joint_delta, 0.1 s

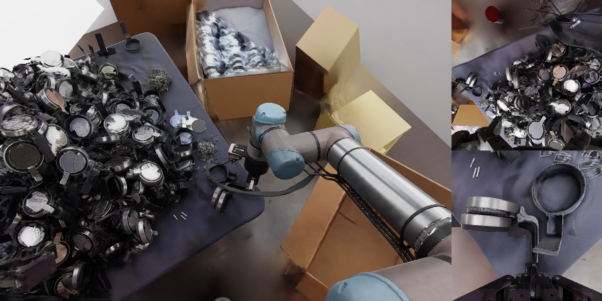R joints 95 -56 90 -105 -79 118, 550 -68 23, -34 16 -93, 85 -38 -38, 3. L joints 72 -126 112 -103 -83 -16, 375 357 420, 47 -2 -88, 0 100 -2, 88. Camera 293 46 881, 43 -6 -90, -13 -99 0

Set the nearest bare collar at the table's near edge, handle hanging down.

R493469501528499493497 L475536508495459525500
